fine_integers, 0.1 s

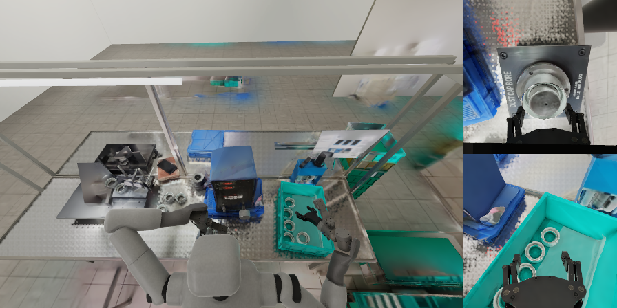R 360 -437 201, 76 31 -57, 38 -93 0, 72. L 271 120 118, 0 0 -100, -98 21 0, 71. Camera -51 -53 1168, 66 2 -75, 0 -100 -2
36042,-43655,20097,-25864,-5093,-13578,7240,27127,12043,11778,19730,-24425,-2,7123

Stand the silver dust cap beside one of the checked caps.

36042,-43654,20097,-25864,-5093,-13578,7240,26832,10668,11095,19726,-24436,-34,7236
